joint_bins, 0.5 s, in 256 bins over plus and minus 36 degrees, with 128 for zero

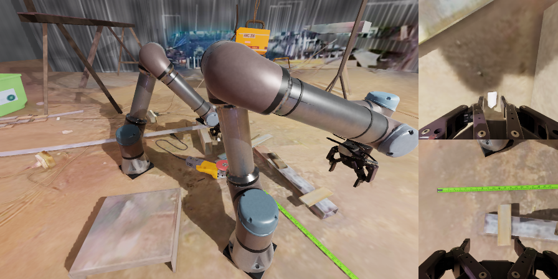R joints 45 -102 123 -110 -90 -20, 360 -533 192, 0 0 -100, 41 91 0, 87. L joints 51 -66 115 -138 -74 -88, 544 187 19, 18 21 -96, -76 65 0, 36. Camera -363 -475 670, 66 55 -51, 64 -77 0

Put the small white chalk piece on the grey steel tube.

128 128 128 128 128 128 255 128 128 127 129 128 126 1
